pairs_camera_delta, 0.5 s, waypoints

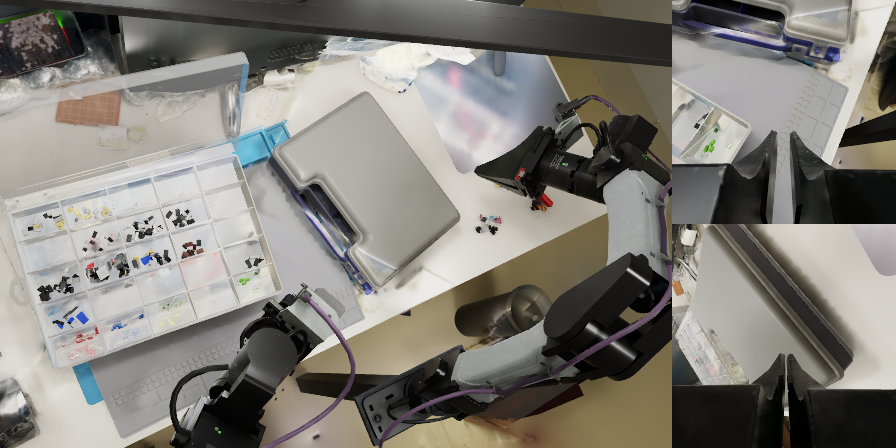R 242 -89 958, -70 -34 62, 49 40 77, 2. L -52 125 835, 44 -51 74, 75 66 1, 10. Camera 936, 28 -22 -93

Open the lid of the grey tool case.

R: position x=+10 y=+25 z=+41 rotation rx=-10.3 ry=-15.3 rz=+7.0 grip=-2 | L: position x=+70 y=-21 z=+25 rotation rx=+6.3 ry=+5.8 rz=+8.0 grip=-10
